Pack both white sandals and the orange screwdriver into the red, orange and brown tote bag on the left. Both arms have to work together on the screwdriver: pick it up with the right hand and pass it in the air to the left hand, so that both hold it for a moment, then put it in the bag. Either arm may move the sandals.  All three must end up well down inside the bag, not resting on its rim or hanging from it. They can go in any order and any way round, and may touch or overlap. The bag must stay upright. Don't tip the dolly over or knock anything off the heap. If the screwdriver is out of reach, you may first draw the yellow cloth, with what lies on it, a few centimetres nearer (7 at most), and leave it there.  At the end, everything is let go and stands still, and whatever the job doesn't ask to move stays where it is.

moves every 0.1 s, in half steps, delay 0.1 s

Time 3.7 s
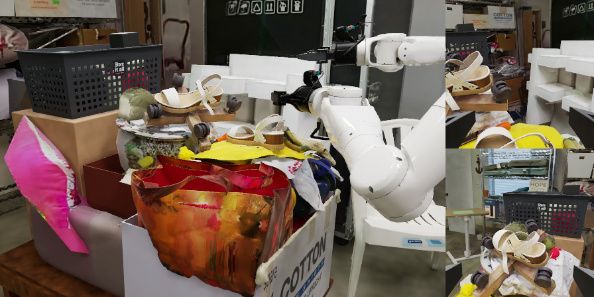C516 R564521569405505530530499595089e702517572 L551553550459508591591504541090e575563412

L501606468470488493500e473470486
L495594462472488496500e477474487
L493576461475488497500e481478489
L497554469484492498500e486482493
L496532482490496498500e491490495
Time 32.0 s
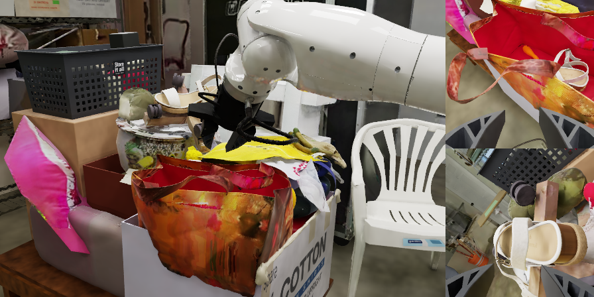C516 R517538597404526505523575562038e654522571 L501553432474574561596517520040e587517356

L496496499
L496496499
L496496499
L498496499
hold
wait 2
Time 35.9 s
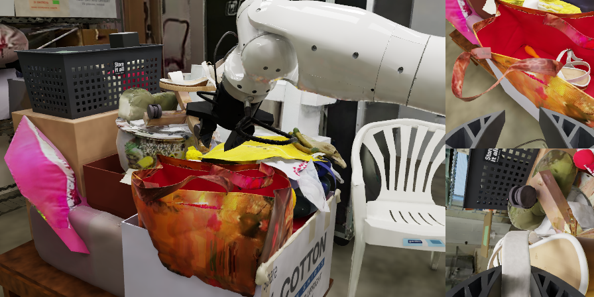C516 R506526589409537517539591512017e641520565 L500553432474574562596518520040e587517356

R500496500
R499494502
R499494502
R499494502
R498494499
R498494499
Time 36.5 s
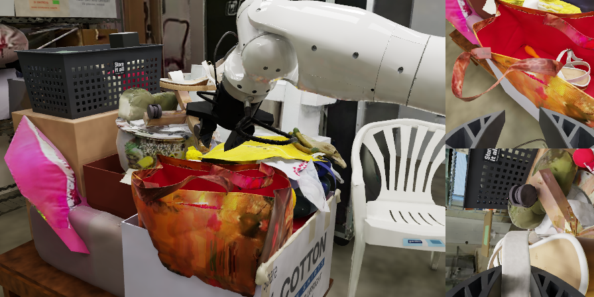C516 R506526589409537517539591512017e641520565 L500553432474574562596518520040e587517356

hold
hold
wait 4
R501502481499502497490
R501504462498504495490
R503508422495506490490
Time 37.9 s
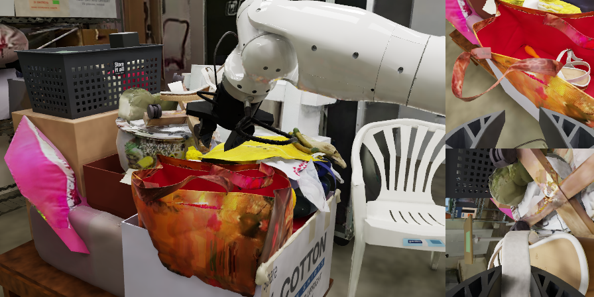C516 R508529557420554524555583496017e633518559 L500553432474574562596518520040e587517356

R502520379492508482490
R499520380493510485490
R499528380494510483490
R499530382494508483490
R499532387494510483490
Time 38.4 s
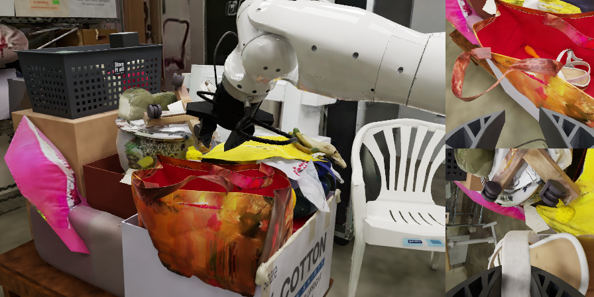C516 R508534530430566526565575485017e622514547 L500553432474574562596518520040e587517356

R499536389492512482490
R496540390494510483490
R494544395493510485490
R490558413492512488490
R486568429491512495490
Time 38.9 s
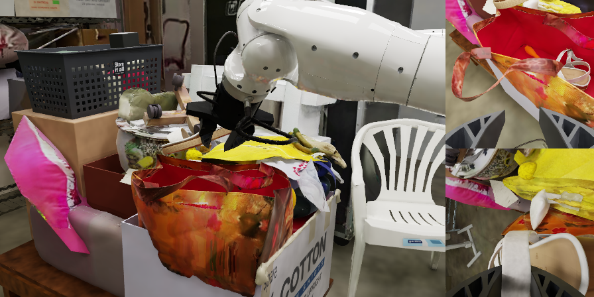C516 R507544503442577527572564472017e611513528 L500553432474574562596518520040e587517356

R482580451490512498490
R478584462491512501490
R478584473491512501490
R483584472491510501490
R489580479492508499490
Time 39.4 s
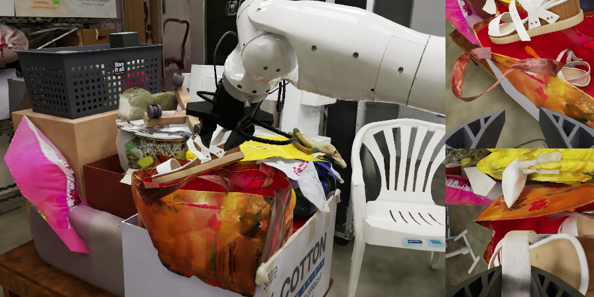C516 R501563494443578526567562460017e609522514 L500553432474574562596518520040e587517356

R494578481492506499490
R499570487494506500490
R504568489494504498490
R505562491
R509560493497502497490
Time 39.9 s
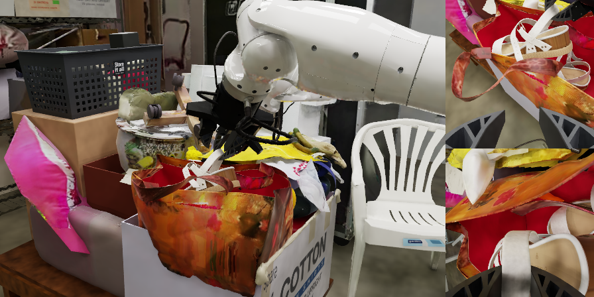C516 R499579491444579525565560454017e610531507 L500553432474574562596518520040e587517356

R509558493497504497490
R509558493
R509554493496502499490
R509550493
R507530494
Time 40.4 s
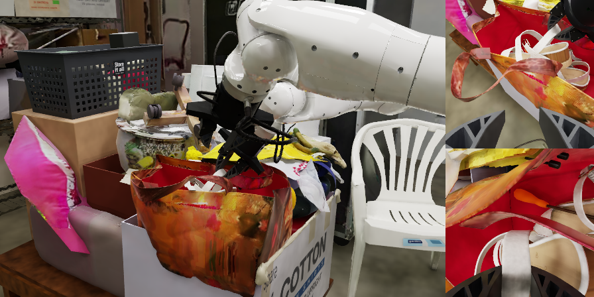C516 R501591490445580525564559451017e611536504 L500553432473574562596518520040e587517356

R505512493
R502502494
R501504496
R501504496
R501502496
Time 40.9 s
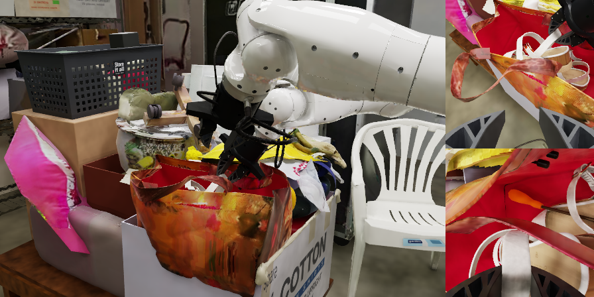C516 R501593490445580524564559450017e612537503 L500553432473574562596518520040e587517356

R501502496
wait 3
R500500500499500497523
R500500500498500499523
R501498503500500500518
R502502507
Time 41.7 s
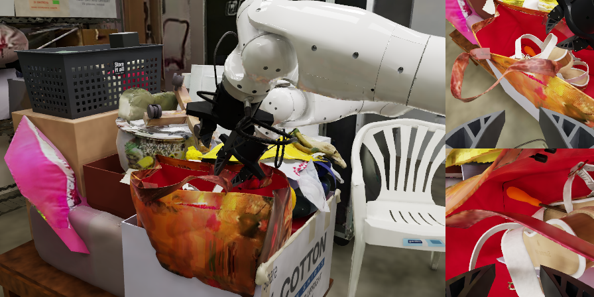C516 R501592488445580523565558451039e611537502 L500553432473574562596518520040e587517356

R502504507
R502504507
R501504503
R513486499
R524470492
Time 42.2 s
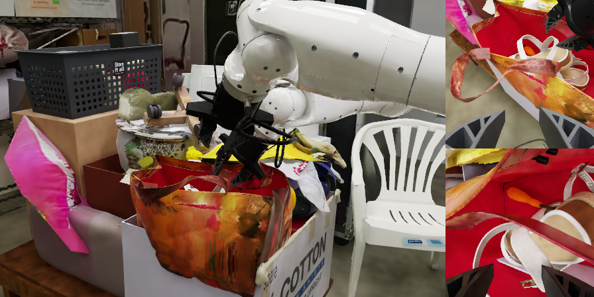C516 R503592489447581524565557450039e612538505 L500553432473574562596518520040e587517356

R532438499503494503500
R541420511507490505500
R540414541506484507500
R533414561509478510500
R531418584517478511500
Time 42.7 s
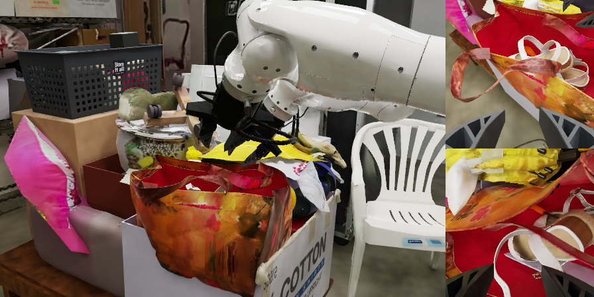C516 R512575496442578523568562461039e617544520 L500553432473574562596518520040e587517356

R533416578517476511500e532498591
R533418578516478508500e536496582
R532420576514480509500
R525434558512482509500
R520452544509488505500
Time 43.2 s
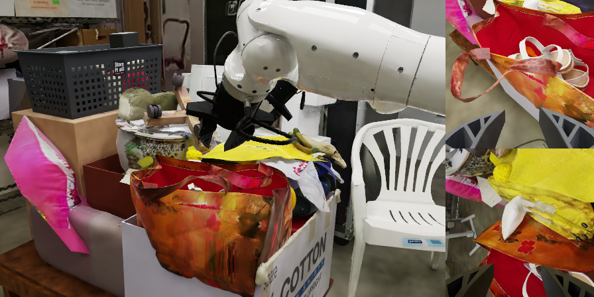C516 R519556515432570521569571484039e624542540 L500553432473574562596518520040e587517356

R510474519504494501500e510482529
R502488505e503484516
R499496497
hold
R501496496
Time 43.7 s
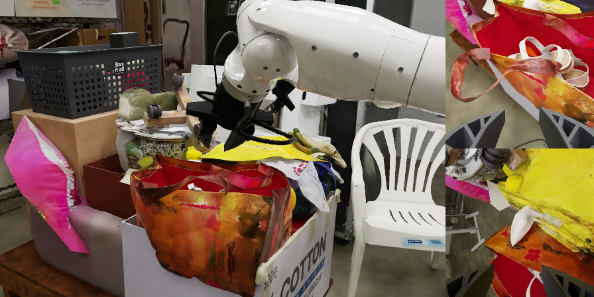C516 R521554518432570521569571486039e626540545 L500553432473574562596518520040e587517356

R501496496
hold
hold
hold
L498512518496504494500
L495524537491508490500
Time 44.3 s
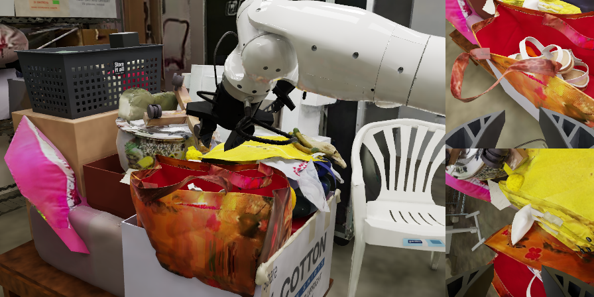C516 R521553517431570520569572487039e626540545 L500553433475575562597517519040e584513359

L492544567482514485490
L491558588477518481490
L492566597472520477486
L492570597470518476491
L491572599470520476487
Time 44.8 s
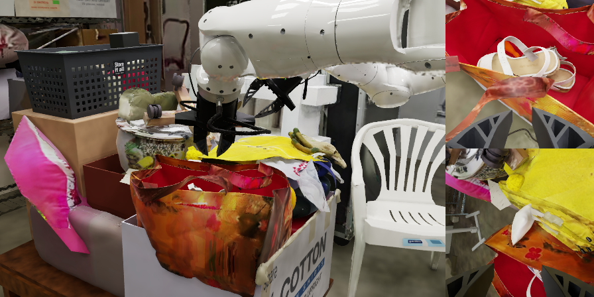C516 R521553517431570520569572487039e626540545 L497565454496586550600502504023e567499380

L493574600472520477491
L494576596473518480490
L498576593477518481494
L504578576484512486500
L511582562488508491500
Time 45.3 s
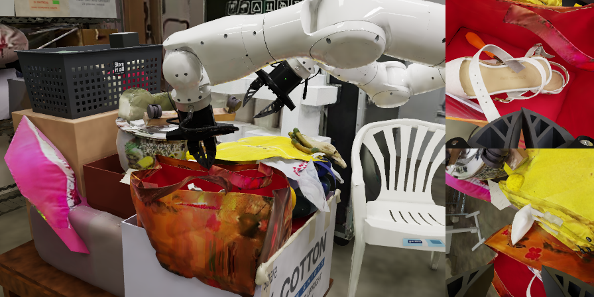C516 R521553517431570520569572487039e626540545 L495581476517593532598485491008e553501417

L515578540492504493500
L518572532495504496500
L517568523
L518564521
L516560521503500499500
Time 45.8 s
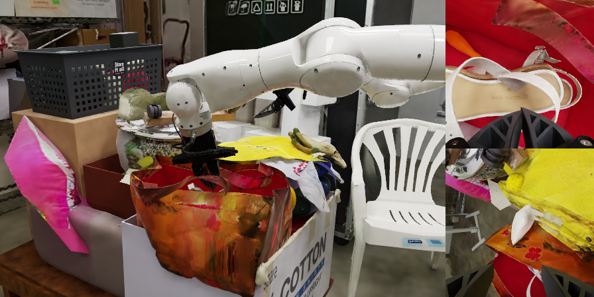C516 R521553517431570520569571487039e626540545 L498598484520594528598482489008e553514432

L517554523
L513534528504500500500
L510516536509500499500
L508506537511500500500
L508506537509500499500
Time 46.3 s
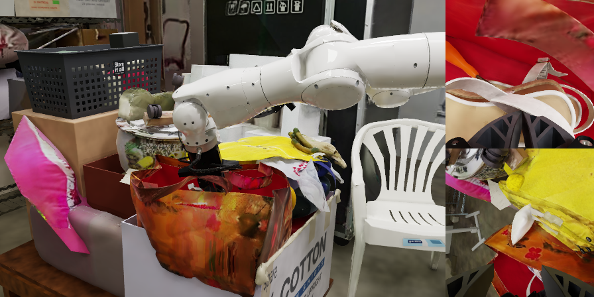C516 R521553517431570520569571487039e626540545 L500604490520592533598483489008e554519435

L510506538509502499500
L511506540509502499500
L511506538509502499500
L513506539511502500500
L513506524507500498500
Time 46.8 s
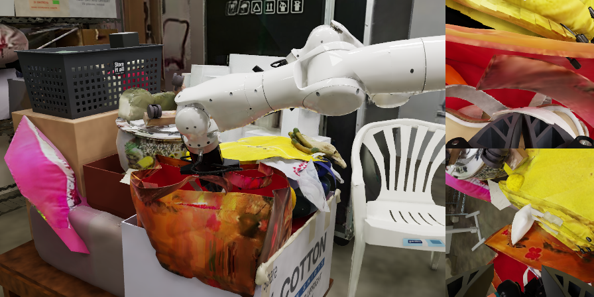C516 R521553517431570520569571487039e626540545 L501605499520590540598485487008e556522439

L508502507
hold
L503500503e504506508
L502500505e504506508
hold
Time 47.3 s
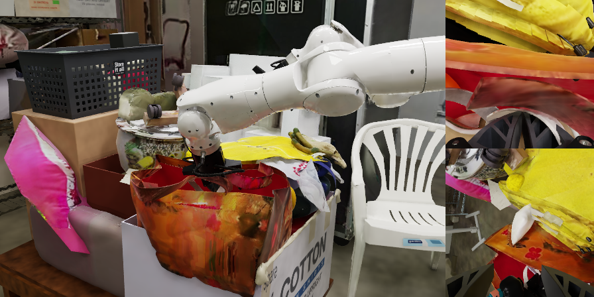C516 R521553517431570520569571487039e626540545 L502605500520589541598484487008e556523439

hold
hold
hold
L502502501501494496500
L500502500503486491500
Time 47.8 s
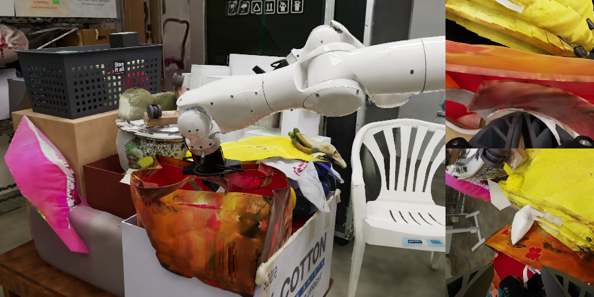C516 R521553517431570520569571487039e626540545 L502605500520589542598483488008e556523438

L498502499505478487500
L498506499505474487500e494502476
L498506499507474488500
L497506497507476488500
L497506497505476487500
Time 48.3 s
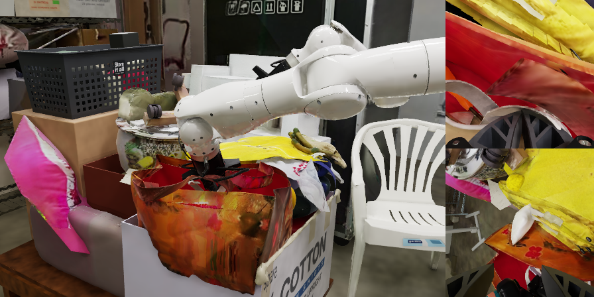C516 R521553517431570520569571487039e626540545 L502606501521584551596472508007e555524434

L495506496505474487500
L497508497504476489500
L498508495503480491500
L498506493502490494500
L498506493
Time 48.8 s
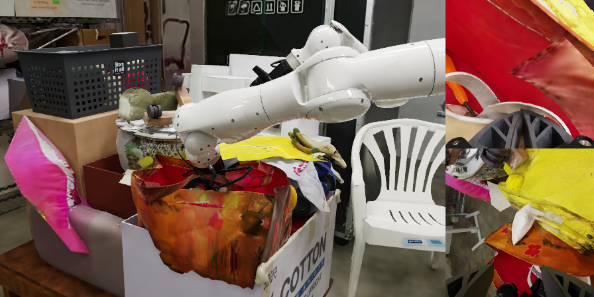C516 R521553517431570520569571487039e626540545 L501606501519580558590462523007e554524429

L495502483495504502500
L494498476491508507500
L485490467488512510500
L481484459487514512500
L478482456487514512500
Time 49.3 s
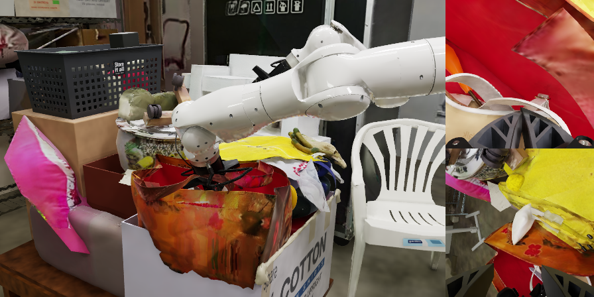C516 R521553517431570520569571487039e626540545 L500606495519584550593469517007e553522428

L480482456487514512500
L477476453485514512500
L479466452486514510500
L477436459493506508500
L480412467
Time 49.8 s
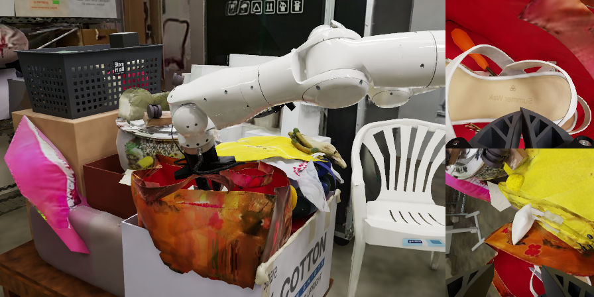C516 R521553517431570520569571487039e626540545 L498598486518590539597477508007e553514424

L480400461502498505500
L485402454504498508500
L489404438510496514514
L493406431515494518514
L498410425517492517522
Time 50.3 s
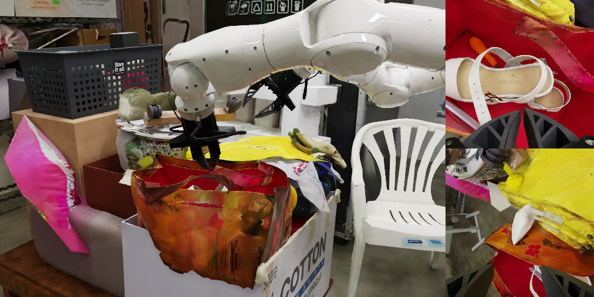C516 R521553517431570520569571487039e626540545 L496576475511589544598484509020e554500406

L502412426517492517514
L501432441512494513514
L499450457509496510507
L498476476504498506500
L495492485
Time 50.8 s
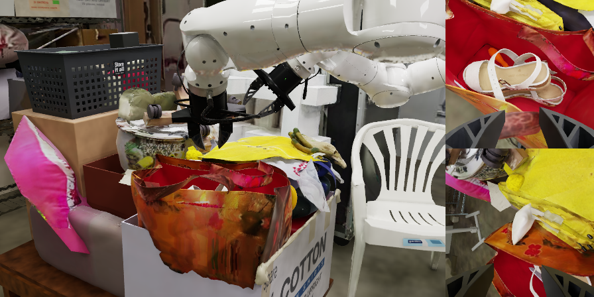C516 R521553517431570520569571487039e626540545 L497561463501585553599493510040e561495385

L496502492
L496502494
L496502494
L496502494
L498500495
L497500497
hold
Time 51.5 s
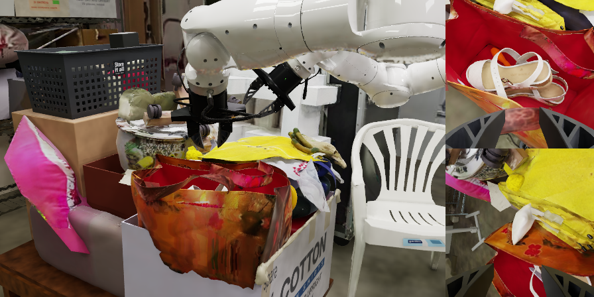C516 R521553517431570520569571487039e626540545 L497561462500585553599493511040e562495384

hold
hold
hold
hold
hold
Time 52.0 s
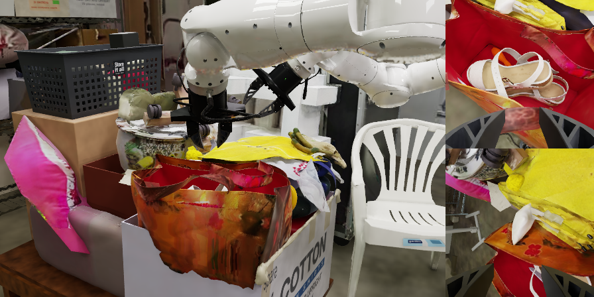C516 R521553517431570520569571487039e626540545 L497561462500585553599493511040e562495384

hold
hold
hold
hold
hold
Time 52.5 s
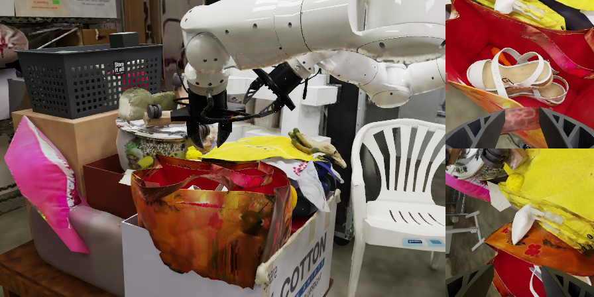C516 R521553517431570520569571487039e626540545 L497561462500585553599493511040e562495384

hold
hold
hold
hold
hold
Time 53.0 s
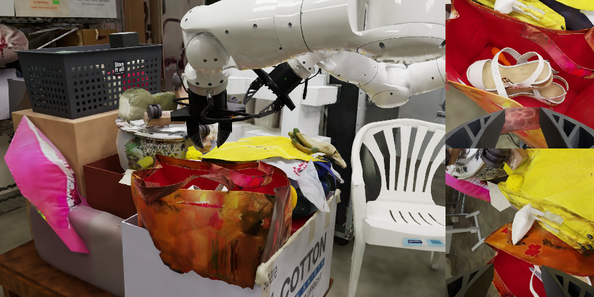C516 R521553517431570520569571487039e626540545 L497561462500585553599493511040e562495384

done
